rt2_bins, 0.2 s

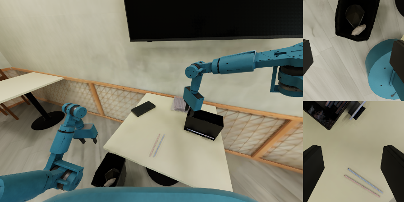R 575 -246 229, 2 -4 -100, -97 -23 -1, 52. L 466 424 52, 1 0 -100, 2 -100 0, 72. Base. Camera 57 0 684, 82 1 -58, 1 -100 0

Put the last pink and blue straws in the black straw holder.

0 115 185 58 123 132 201 71 128 128 128 128 128 128 0 128 128 128
